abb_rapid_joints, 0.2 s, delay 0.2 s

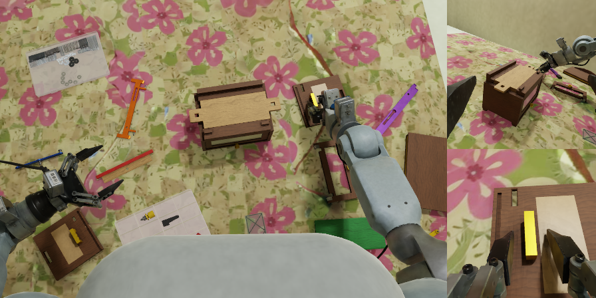R joints -54 65 6 59 25 -17 -7, 547 -273 28, 66 16 -74, 24 -97 -1, 35. L joints 94 -47 -33 -81 -51 -26 68, 311 248 292, 55 -84 -4, -82 -54 20, 100. Camera 97 6 1200, 26 0 -97, -2 -100 0
T_ROB_R: MoveAbsJ [-53.8,64.7,6.2,59.5,24.7,-17.1,-7.0], vmax, fine, tool0;
T_ROB_R: g_MoveTo 34.6;
T_ROB_L: MoveAbsJ [94.2,-47.2,-32.7,-81.0,-51.0,-26.2,67.6], vmax, fine, tool0;
T_ROB_L: g_MoveTo 100.3;

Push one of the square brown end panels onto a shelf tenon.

T_ROB_R: MoveAbsJ [-53.8,64.8,6.3,59.7,24.6,-17.7,-6.7], vmax, fine, tool0;
T_ROB_R: g_MoveTo 0.0;
T_ROB_L: g_MoveTo 101.3;
